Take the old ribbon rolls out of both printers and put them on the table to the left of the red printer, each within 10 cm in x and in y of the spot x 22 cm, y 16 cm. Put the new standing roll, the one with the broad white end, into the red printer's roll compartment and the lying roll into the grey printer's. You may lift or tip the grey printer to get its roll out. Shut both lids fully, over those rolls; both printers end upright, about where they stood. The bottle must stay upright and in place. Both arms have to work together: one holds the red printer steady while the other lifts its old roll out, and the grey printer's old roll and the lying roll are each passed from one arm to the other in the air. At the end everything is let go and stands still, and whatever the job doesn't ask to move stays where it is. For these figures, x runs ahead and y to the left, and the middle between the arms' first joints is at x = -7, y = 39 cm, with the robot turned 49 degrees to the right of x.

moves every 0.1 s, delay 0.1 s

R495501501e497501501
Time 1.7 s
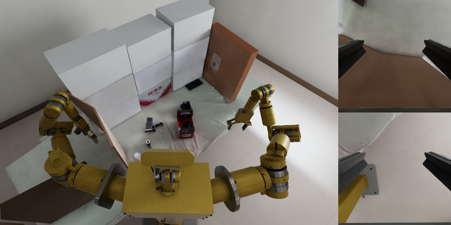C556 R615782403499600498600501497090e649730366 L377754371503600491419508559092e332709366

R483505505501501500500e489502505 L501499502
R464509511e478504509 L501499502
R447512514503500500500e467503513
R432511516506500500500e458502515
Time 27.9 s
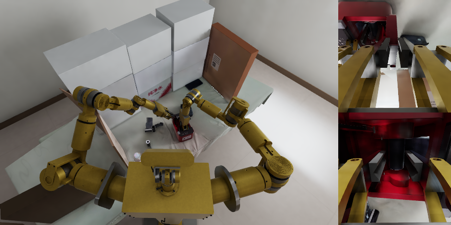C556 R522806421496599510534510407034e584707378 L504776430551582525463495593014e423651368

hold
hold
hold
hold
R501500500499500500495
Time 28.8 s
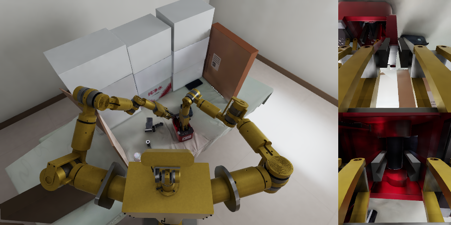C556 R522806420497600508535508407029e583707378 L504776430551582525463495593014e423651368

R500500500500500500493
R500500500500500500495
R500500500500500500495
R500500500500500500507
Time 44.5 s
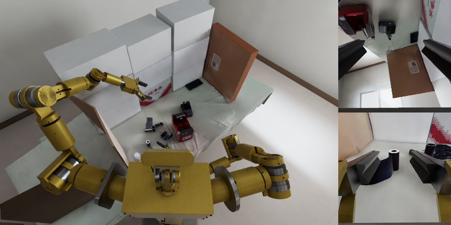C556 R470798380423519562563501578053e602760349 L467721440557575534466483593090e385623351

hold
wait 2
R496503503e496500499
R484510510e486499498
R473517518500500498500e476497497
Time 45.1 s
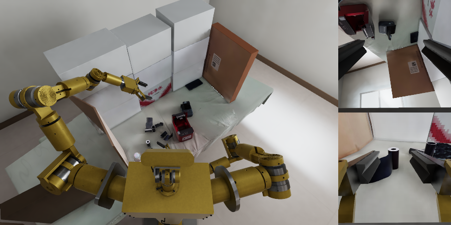C556 R469800381423519561563500578053e600760349 L467721440557575534466483593090e385623351

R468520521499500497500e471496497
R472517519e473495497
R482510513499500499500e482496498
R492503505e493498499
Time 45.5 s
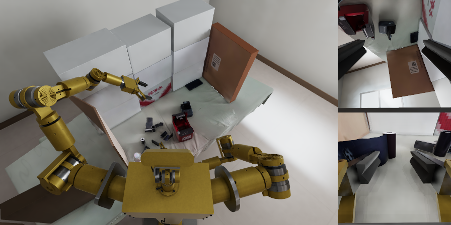C556 R458808388424523561563500578053e591759347 L467721440557575534466483593090e385623351

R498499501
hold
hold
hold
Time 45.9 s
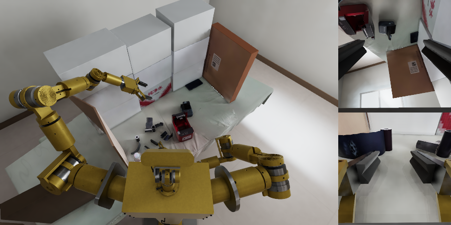C556 R457808389424523561562500578053e589759347 L467721440557575534466483593090e385623351

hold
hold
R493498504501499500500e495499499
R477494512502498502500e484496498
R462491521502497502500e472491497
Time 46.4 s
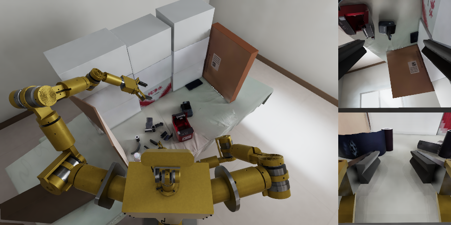C556 R454808390423522560561500579053e587758347 L467721440557575534466483593090e385623351

R455493522502495501500e465487496
R458498519500495500500e465485495
R467503512499495498500e470487494
R480502507498497498500e481491496
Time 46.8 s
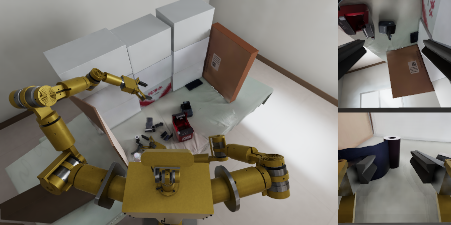C556 R437808398419522554555500583053e575754345 L467721440557575534466483593090e385623351

R493501503e493496499
R498499501
hold
hold
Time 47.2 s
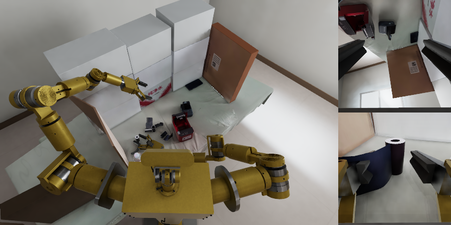C556 R434808400418523552554500584053e571752344 L467721440557575534466483593090e385623351

hold
R501500500500500500495
R500500500500500500495
R500500501500500500492
R500499500500500500492
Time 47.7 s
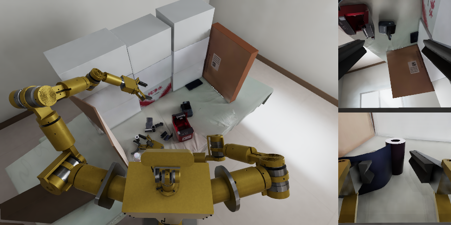C556 R434808400418523552554500584049e571752344 L467721440557575534466483593090e385623351

R501500500500500500492
R500500500500500500492
R500500500500500500492
R500500500500500500492
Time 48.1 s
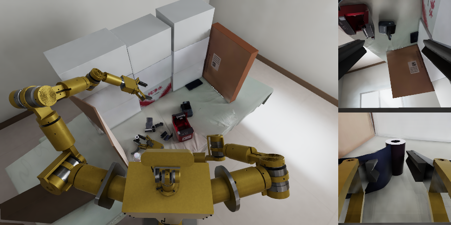C556 R434808400418523552554500584037e571751345 L467721440557575534466483593090e385623351

R500500500500500500492
R500500500500500500492
R500500500500500500492
R500500500500500500492
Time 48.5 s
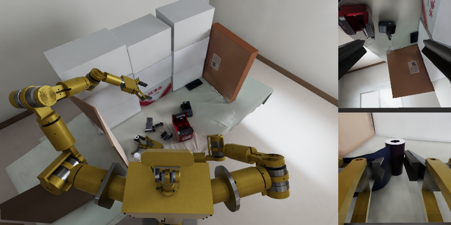C556 R434808400418523552554500584028e571751345 L467721440557575534466483593090e385623351

R500500500500500500495
R500500500500500500495
R500500500500500500506
hold
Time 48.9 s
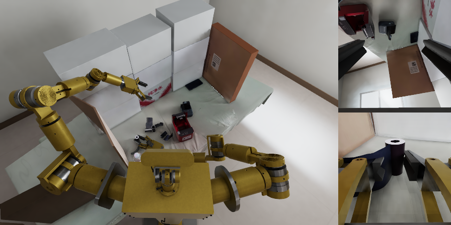C556 R434808400418523552554500584028e571752345 L467721440557575534466483593090e385623351

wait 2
R500489499502500502500e504502502
R502464498504500507500e515504508
R506448495505499510500e523505513
R508459495504499508500e520503511
R506484499502500503500e510501505
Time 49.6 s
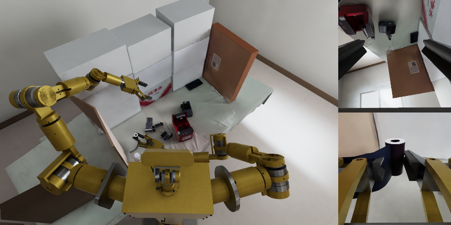C556 R434792398416512552553502585028e576753347 L467721440557575534466483593090e385623351

R502498501
hold
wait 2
R501499502499501501500e500499501
R504496509496503502500e501498503
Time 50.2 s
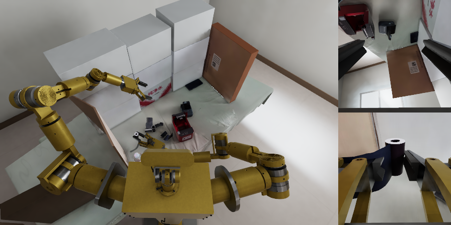C556 R435790398416510553553502585028e578753349 L467721440557575534466483593090e385623351

R508492516493505504500e503497505
R513487525491507507500e505496507
R517486531488510508500e505495509
R522485536485512509500e506493511
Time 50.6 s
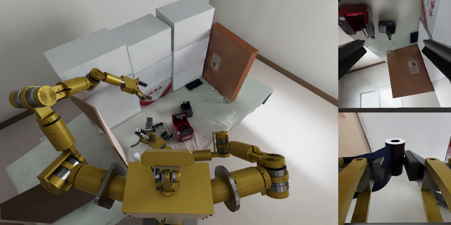C556 R440786406420510559560516578028e580752351 L467721440557575534466483593090e385623351

R525484538483513511500e508492513
R530485540482514512500e508490515
R532486538480515513500e509489516
R534488535479515514500e510488516
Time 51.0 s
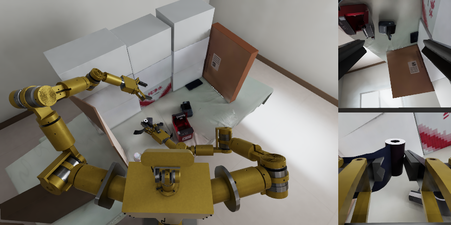C556 R452781422432516571569546556028e583748356 L467721440557575534466483593090e385623351

R535490529477515514500e511487517
R535493523476515513500e512486517
R533494516476514513500e511484517
R532496508476513512500e512483517
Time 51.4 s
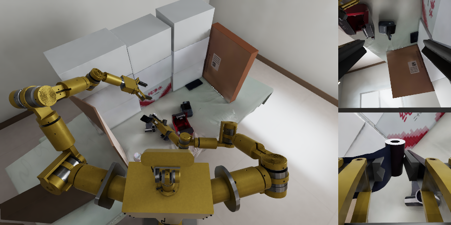C556 R467779432445530578565574517028e587743363 L467721440557575534466483593090e385623351

R530495500477512511500e513483516
R528495492478511510500e513483515
R526496485478509508500e513482515
R524494479479508507500e513482514
